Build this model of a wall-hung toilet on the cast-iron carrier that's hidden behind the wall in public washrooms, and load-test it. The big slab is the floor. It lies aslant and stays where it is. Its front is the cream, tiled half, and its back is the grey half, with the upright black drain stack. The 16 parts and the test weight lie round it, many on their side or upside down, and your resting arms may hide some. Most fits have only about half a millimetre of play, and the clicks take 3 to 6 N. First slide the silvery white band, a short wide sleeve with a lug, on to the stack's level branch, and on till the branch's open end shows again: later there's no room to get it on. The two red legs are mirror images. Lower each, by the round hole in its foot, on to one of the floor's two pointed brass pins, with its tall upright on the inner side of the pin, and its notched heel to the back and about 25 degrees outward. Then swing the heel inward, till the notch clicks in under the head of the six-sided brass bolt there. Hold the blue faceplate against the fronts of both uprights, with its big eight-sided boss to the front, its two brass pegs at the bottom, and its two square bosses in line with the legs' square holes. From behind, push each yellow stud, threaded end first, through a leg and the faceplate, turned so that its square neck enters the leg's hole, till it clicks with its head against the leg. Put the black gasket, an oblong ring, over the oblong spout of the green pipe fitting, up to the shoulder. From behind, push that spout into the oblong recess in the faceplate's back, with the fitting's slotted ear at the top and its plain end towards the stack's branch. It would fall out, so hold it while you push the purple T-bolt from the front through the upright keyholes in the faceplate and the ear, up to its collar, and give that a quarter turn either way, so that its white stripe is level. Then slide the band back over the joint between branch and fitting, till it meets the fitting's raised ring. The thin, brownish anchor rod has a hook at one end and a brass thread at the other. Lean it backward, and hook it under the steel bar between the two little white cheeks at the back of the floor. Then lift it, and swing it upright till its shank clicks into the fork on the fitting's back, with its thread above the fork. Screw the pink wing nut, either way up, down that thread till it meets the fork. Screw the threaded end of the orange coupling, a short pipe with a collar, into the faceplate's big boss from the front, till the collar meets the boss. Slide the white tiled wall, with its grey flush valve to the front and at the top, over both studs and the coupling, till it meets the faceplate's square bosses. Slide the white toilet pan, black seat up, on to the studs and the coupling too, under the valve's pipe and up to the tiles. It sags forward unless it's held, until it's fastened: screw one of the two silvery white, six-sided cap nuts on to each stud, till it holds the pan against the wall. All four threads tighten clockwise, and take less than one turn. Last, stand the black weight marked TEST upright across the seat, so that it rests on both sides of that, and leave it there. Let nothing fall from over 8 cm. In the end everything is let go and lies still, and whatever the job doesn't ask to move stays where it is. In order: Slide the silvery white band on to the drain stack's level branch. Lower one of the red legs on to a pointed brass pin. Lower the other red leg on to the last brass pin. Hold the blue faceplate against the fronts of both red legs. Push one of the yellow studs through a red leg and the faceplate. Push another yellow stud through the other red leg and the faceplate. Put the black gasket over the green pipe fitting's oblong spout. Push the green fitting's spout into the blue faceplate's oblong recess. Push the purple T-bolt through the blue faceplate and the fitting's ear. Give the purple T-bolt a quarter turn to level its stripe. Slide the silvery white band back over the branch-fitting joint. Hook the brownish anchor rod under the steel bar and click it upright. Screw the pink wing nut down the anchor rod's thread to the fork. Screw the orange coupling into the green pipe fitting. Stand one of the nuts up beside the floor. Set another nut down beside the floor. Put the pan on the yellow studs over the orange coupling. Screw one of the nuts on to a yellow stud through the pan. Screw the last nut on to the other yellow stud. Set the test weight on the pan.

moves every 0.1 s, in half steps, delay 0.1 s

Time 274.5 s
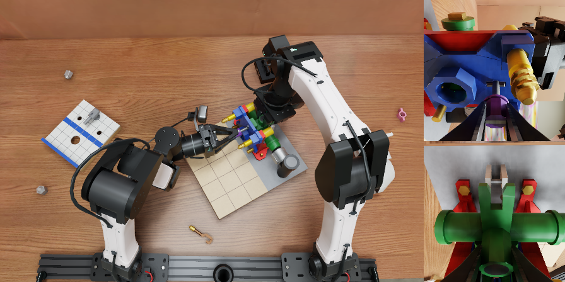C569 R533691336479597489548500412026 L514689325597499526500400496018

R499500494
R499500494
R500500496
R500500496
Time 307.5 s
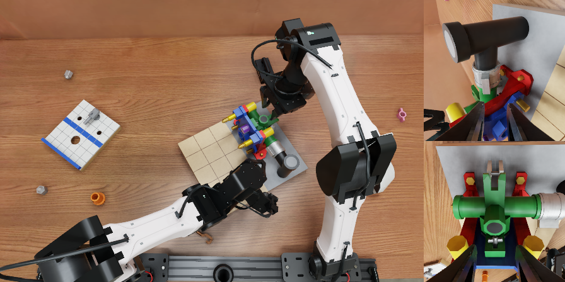C569 R535679337475596488548501412039 L528686306554559560446579471022

L492338468509496485500
L468350468507496486500
L444402477502494490506
L437442487499492494506
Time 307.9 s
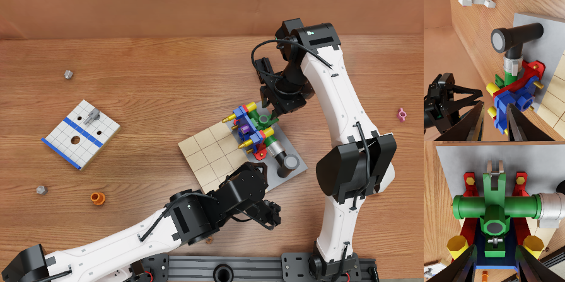C569 R535679337475596488548501412039 L524665298556557560448581473024

L436476494496492500500
L437506498483490510500
L438530499471486519500
L445538501464486523506
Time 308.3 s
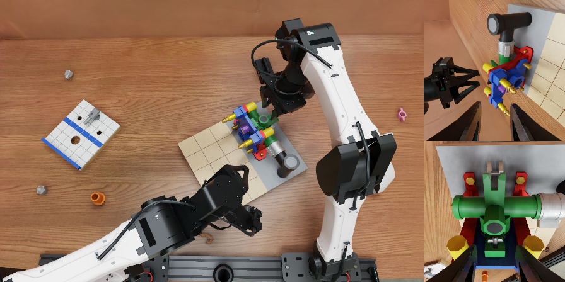C569 R535679337475596488548501412039 L512663295550563560445576466027

L456524500465486516506
L461526500465484514506
L460538498463486515500
L462546498462486517505
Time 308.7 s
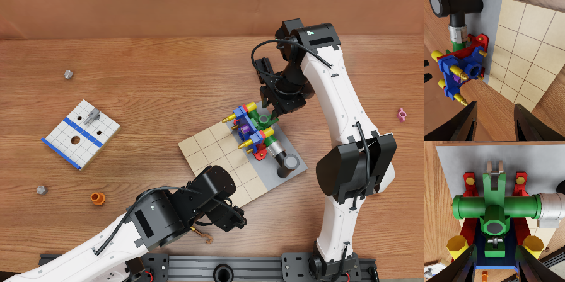C569 R535679337475596488548501412039 L500672293533581549437557448035

L463548495462486517500
L482528499473490508500
L483530497475490507500
L476542491471488513500
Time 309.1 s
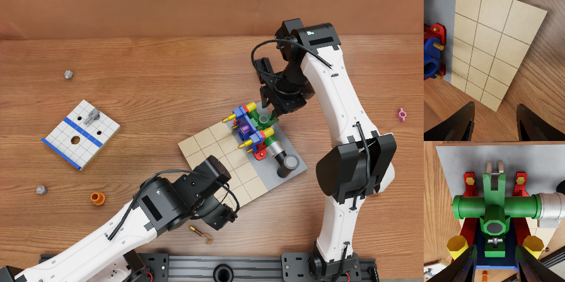C569 R535679337475596488548501412039 L492681292518591536435539434039

L481536493474490512500
L480546489471488513506
L472556482466486517506
L468572473460484523500
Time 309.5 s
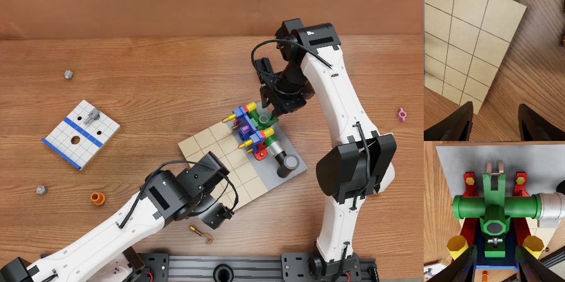C569 R535679337475596488548501412039 L487688290509596525436525427043

L469576466457484526500
L482572451466488517500
L494568439477492508500
L501560434486494502500
